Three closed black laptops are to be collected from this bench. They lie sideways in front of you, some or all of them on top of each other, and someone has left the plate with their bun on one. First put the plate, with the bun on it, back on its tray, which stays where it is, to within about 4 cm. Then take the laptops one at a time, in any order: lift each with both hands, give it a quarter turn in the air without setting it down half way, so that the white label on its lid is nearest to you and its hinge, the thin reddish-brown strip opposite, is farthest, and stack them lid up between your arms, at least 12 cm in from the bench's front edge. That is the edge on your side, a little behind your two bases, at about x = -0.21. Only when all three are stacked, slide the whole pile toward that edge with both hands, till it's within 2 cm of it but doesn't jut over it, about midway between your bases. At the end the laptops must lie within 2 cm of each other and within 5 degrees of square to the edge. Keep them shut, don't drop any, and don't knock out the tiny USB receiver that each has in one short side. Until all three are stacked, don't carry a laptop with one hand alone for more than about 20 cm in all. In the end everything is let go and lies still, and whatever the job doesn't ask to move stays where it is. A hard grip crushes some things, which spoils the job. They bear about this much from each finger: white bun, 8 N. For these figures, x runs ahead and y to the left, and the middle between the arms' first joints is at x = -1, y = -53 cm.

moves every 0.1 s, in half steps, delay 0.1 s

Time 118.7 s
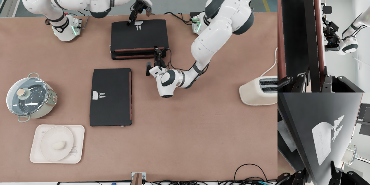C570 R478745464447542427497412452045e442667445 L527740414484508598505400508029e599643389

R482486492505510517490 L488502508507502502490
R482486492505510517490 L488502508507502502490
R482486492505510517490 L488502508507502502490
R484486490503508516490 L491502508507502502490
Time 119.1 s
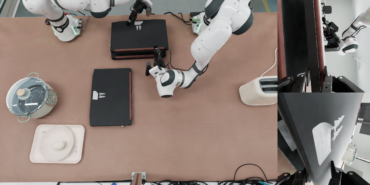C570 R478745465445542428497413451045e442667445 L526740414484507599505400508029e598644389

R489486488502506514490 L497500508506502500490
R494488487501502510490 L502498509
R498490486498500507490 L505496509
R499492487 L505496509
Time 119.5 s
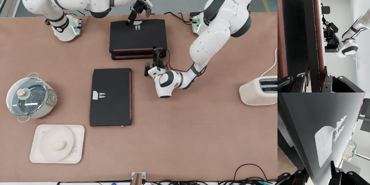C570 R476744465441541431500414449045e442667446 L524741414484505599506400506029e598647389

R499494487 L505496509
R499496490 L504496510
R499496490 L505496512
R501496492 L505496512
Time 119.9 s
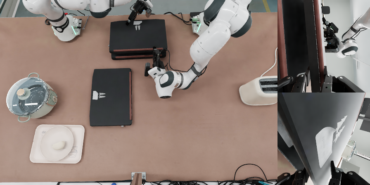C570 R476743464440540431501414449044e442667446 L525741413484505599506400506029e598647388

R501496492 L505496512
R501498492 L503496513
R501498492 L503496513
R502498493 L503496513
R502498493 L503496513
R502498493 L502496511
R502498493 L502496511
R502498493 L502496511
R502498493 L502496511
R502498493 L502496511
R502508493 L506504513500502500490
R502516493493496501490 L508512515499500501490
R502522493491496502490 L509520516
R503526495491496502490 L510524518498500504490
R504524496494496502490 L509522519
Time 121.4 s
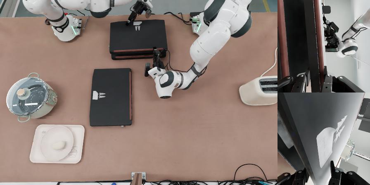C570 R476744464440539430502413450044e442667446 L525742413484506599506400507029e598647388

R506520498496496501490 L510518518
R505512493494496500514e501498513 L509512516498500504490
R503506492496496498513e501492507 L509506513496500504490
R499504496496496498520 L509504510491500502490
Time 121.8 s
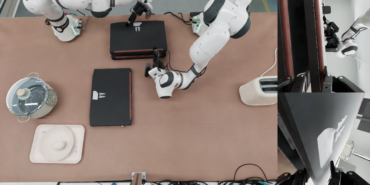C570 R476747464439536429504413451048e443669448 L525745414484507598507401508029e598648388

R496500504497496497516 L509502508490500501490
R492498518499496496509 L510500505489498502490
R487498528 L513500502487498501490
R485500537499496496500 L514500501486498499490
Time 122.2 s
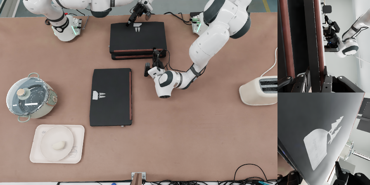C570 R475747464439536430505413451066e443669449 L524745415485508598509401510029e598648388

R482502546499496496500 L516500497485498498490
R480502553499496496500 L516500494485498498490
R477502558498496494500e503484527 L517500493485496498490
R477500552498498494500e501484526 L519502488487496498490
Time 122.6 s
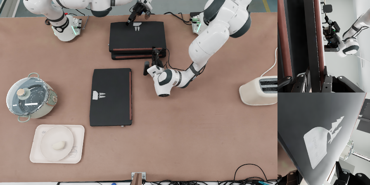C570 R474747467439536429506413451066e443669450 L523745416485510598509401511029e598647388

R479496548498498494500 L521504487487496498490
R500500500500500500500 L500500500500500500490
hold
hold
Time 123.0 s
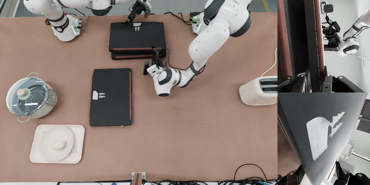C570 R474747468439536430507414450066e443669451 L523745416485511598510401512029e598646389

hold
hold
hold
hold
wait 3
